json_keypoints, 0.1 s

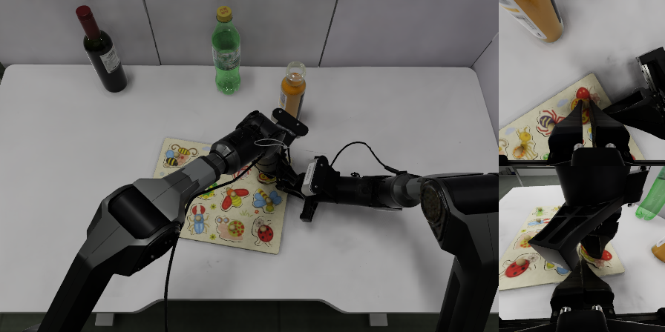R 362 -78 17, 24 85 -46, 96 -27 0, 0. L 401 -55 26, 17 -14 -97, -66 -76 0, 11. Camera 9 -3 847, 44 0 -90, 1 -100 1
{"right": {"points": [333.9, -180.9, 72.8, 352.9, -75.8, 17.3, 372.1, -81.1, 17.3]}, "left": {"points": [380.0, -37.6, 143.1, 390.4, -66.5, 26.1, 410.8, -43.0, 26.2]}}

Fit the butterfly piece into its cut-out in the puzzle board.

{"right": {"points": [331.7, -182.1, 68.4, 350.1, -78.4, 10.0, 369.4, -83.8, 9.9]}, "left": {"points": [375.4, -33.1, 138.3, 394.2, -62.6, 23.1, 407.3, -47.5, 23.1]}}
